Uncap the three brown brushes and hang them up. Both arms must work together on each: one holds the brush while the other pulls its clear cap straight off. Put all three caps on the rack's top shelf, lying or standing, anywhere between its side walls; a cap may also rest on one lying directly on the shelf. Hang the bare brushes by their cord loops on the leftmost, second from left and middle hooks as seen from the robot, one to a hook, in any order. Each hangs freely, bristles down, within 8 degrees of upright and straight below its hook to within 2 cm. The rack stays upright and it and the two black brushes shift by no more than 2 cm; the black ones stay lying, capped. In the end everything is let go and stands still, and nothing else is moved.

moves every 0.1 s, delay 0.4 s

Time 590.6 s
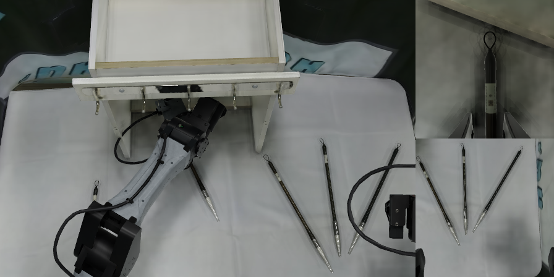C567 R591692301501589546600501496098 L487765363479589541591502542026

R492502501501498502500 L500507497
R485504501502496503500 L500507497
R472506502505493506495 L500507497498500499492
R460503504508490508495 L500507497498500499492
R453500505511489510493 L499506497498500500481
R451498507512488512495 L500506496498500500484
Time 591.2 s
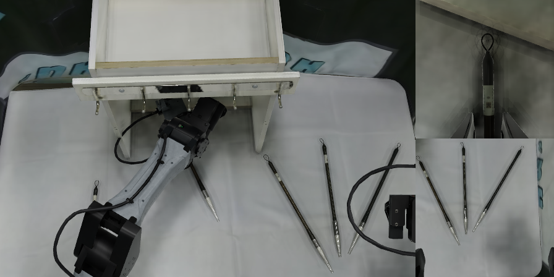C567 R591693301501589546600501496098 L487765363479588542591502542024

R465496508510492510500 L501506496498500499494
R464496509511492510495 L501497486499500499494
R460497509511491511495 L501488476499501499494
R465496506510492510500 L501487476
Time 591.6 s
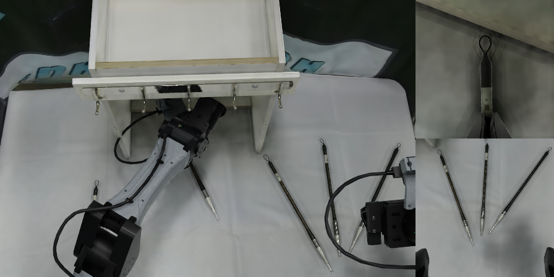C567 R580698301491588546600507507091 L487765364479588543591501542007

R469493507510493510500 L503483470500501500494
R471492508510494509500 L506477466504502499494
R466495506509492509500 L507472456505503499494
R472493505508493508500 L510470469506502498494
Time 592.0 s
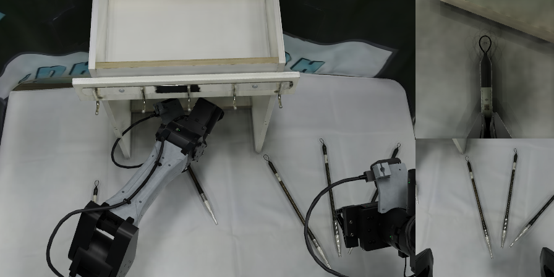C567 R570701302481585550598512515085 L486765362480588543591501542007

R472493505508494509492 L512464476510502496494
R471493506509493509492 L511457479514502495494
R466494504509492510495 L508450473516502495494
R472492505509493509500 L511449484517502494494
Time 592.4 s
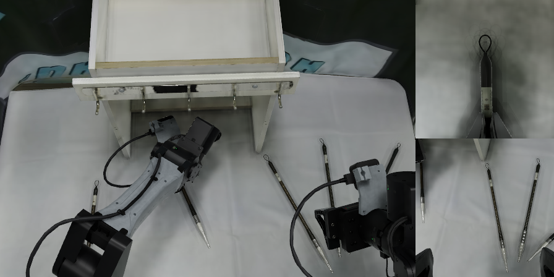C567 R562703303472581552596518523085 L482764349477589539592506539007

R471491505509493509495 L512444490522503494494
R468491506510492510500 L508444489524504494494
R464492505510491511500 L504443483525506496494
R458493505510490512500 L506435486529509495494
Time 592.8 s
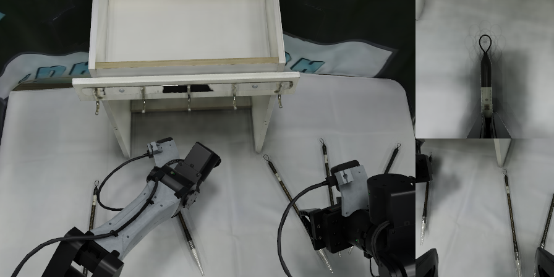C567 R553706305464577553592522531077 L481762334478589540594507535007

R454492506511489513500 L506430491532511495494
R462490506510491512500 L507438499528508495494
R461491508510490512492 L506438502529508495494
R458493509511489513492 L506437502530509495494
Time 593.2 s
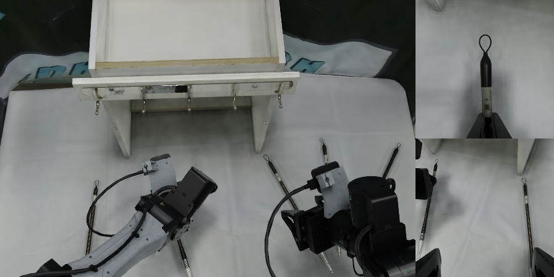C567 R544708305456572553588526539072 L480754324484584552596501529007

R463494507509491511500 L504446500525508496494
R460495506509490512495 L505438502527509495494
R457491507510489513495 L506433503530510494494
R463491506509490512500 L505443502526508495494
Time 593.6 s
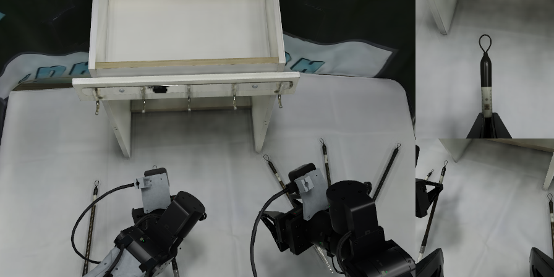C567 R534710307445565553582529549067 L479744320492573568598494517007

R461492506509490512495 L505437503527509495494
R457491506511489513495 L504432505529510494494
R462490504510490512500 L503440503525509494494
R460492503509489512500 L503434504527510493494
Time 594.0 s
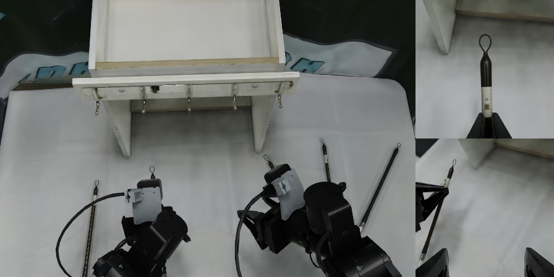C567 R524713308437559551576532557060 L478737317500563578599491507007

R458490504510489513500 L502430507529512493494
R464489503509490512500 L501438506525510493494
R461492502509489512492 L501432507527511493494
R458491502510488514492 L503427507529514492494
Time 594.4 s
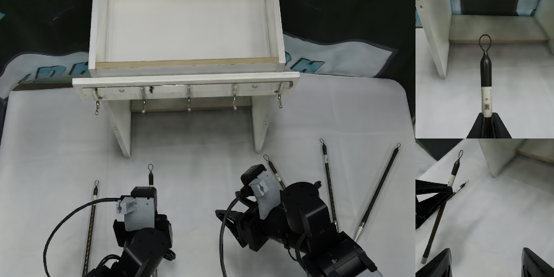C567 R513716309428551547567534566056 L477727316510547588599491493007

R464489502509490512500 L502435505526511493494
R461490501509489512500 L502430505528513493494
R459486502511488514500 L502425505530515493494
R463485502510490513500 L500431504527512493494
